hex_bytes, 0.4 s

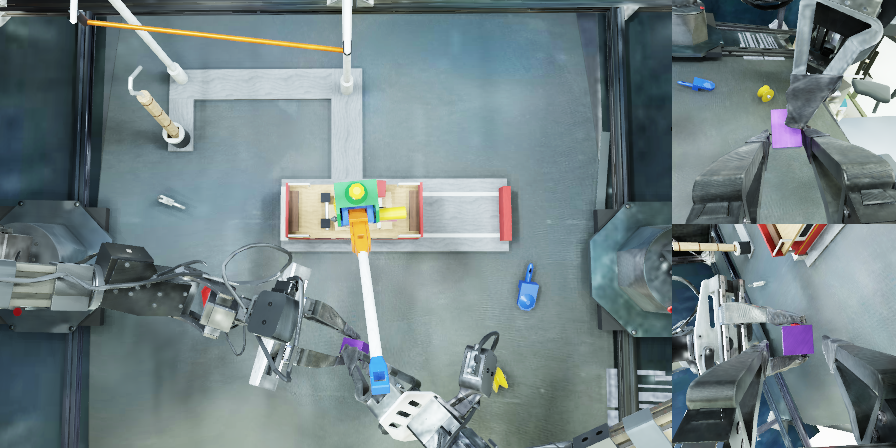R 14 680 -109, -58 55 59, 43 83 -35, 40. L 4 691 -100, 91 26 -33, -27 -24 -93, 20. Camera 857, -2 100 8, 100 2 0

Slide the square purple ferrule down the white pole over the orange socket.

803812803800800800FFF8037FC7FF800800800FFF
